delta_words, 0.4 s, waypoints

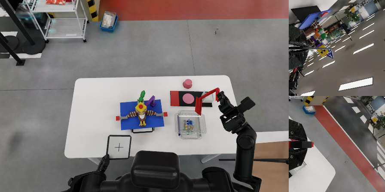R 458 1003 523, 10 48 87, 77 51 -37, 15. L -195 1105 189, 44 -25 86, 42 -79 -44, 5. Camera 1280, 0 89 45, 100 -1 0

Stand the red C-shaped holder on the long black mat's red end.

R left 87 up 5 near 47 tipnear 2 cw 3 tipleft 16 close 15 L right 74 up 56 away 8 tipaway 14 ccw 1 tipleft 11 close 5
